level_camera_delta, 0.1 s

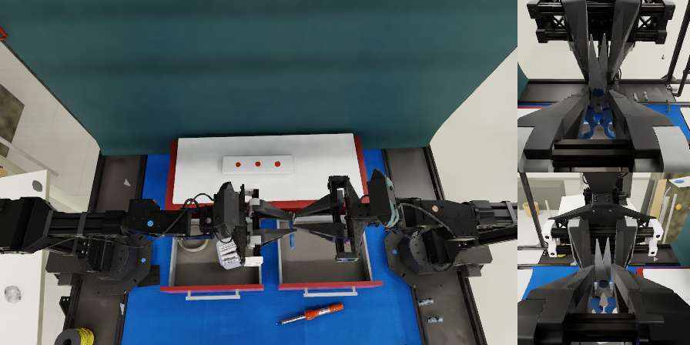R 72 562 156, -99 13 -1, -1 0 100, 14. L 60 594 157, 99 12 3, 3 0 -100, 17. Camera 1012, 0 91 41, 100 0 0

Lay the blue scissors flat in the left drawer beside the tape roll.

R500501500500499500527 L500500500500500500485
